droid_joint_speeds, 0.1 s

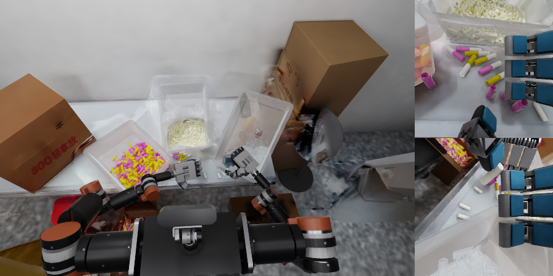R joints 106 -89 58 80 -27 11 -128, 439 -185 180, 3 45 -89, -99 -10 -8, 3, tips -98 -73 131, -85 -89 119, -55 -96 104, -29 -110 99. L joints -132 -87 -19 77 119 17 62, 465 43 74, 55 29 -78, 62 -77 16, 25, tips -100 69 133, -93 106 130, -66 120 127, -38 131 119. Camera -103 -37 1370, 53 -4 -84, -5 -100 1

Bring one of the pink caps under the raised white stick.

[0.00, 0.00, 0.00, 0.00, 0.00, 0.00, 0.00, 0.99, 0.000, 0.000, 0.000, 0.000, 0.000, 0.000, 0.000, 0.000, 0.000, 0.000, 0.000, 0.000, 0.48, 0.20, -0.14, 0.64, 1.46, 0.72, -0.27, 0.81, 0.000, 0.000, 0.000, 0.000, 0.000, 0.000, 0.000, 0.000, 0.000, 0.000, 0.000, 0.000]
